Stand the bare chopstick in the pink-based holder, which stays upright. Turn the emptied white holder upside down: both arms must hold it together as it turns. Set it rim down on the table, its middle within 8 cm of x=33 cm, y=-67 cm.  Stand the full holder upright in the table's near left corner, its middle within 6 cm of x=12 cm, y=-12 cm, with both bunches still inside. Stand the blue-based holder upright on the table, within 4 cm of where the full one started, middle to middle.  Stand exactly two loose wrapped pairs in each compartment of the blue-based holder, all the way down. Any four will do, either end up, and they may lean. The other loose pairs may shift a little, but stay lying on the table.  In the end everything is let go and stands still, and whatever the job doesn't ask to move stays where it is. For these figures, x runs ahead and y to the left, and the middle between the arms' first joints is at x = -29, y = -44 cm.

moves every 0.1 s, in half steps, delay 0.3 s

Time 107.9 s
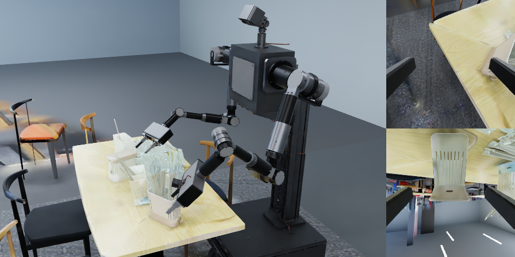C520 R432703724434550444565501424081e561689801 L483680547438576522514483598082e579671586

L505502495e502502500
hold
hold
hold
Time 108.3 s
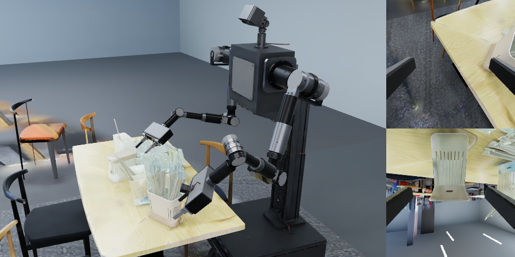C520 R432703724434550444565501424081e561689801 L487681544436573524516482597082e581672586

hold
L498506508500504502500e506504501
L492520529498514510500e523512505
L488540557499526516500e545522508
L490556582499536522500e565526510
L497564598500538529500e581530512
L507568608503534531500e593530516
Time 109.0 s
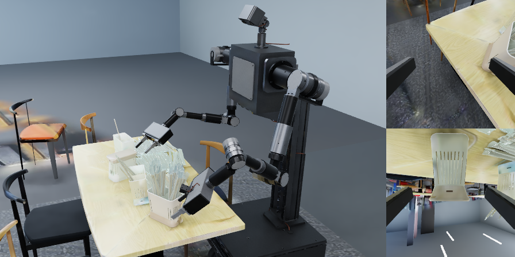C520 R432703724434550444565501424081e561689801 L485685550434568531528485595082e587675587

L518568613507530532500e597524517
L528564604508522530500e595518517
L531556591509514526500e589512515
L531544572510508521500e573506512
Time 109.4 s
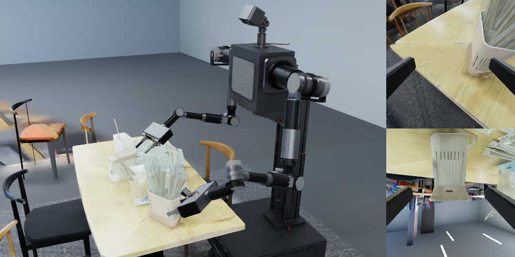C520 R432703724434550444565501424081e561689801 L484697574429550550556495583082e604680590

L528534551509504514500e555502510
L518522529505502507500e534500505
L508510510e514500501
hold
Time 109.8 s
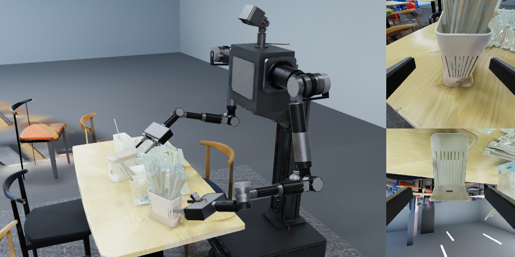C520 R432703724434550444565501424081e561689801 L490706589426533558562500578082e619682593

hold
hold
hold
L490504506
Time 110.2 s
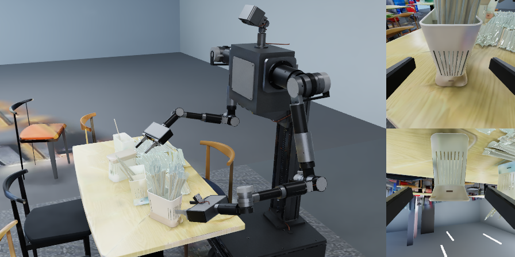C520 R432703724434550444565501424081e561689801 L491708591426532559562500578082e621682593

L481508512502502502500
L478508516
L478506516
L478506516
L480508518
L480508518
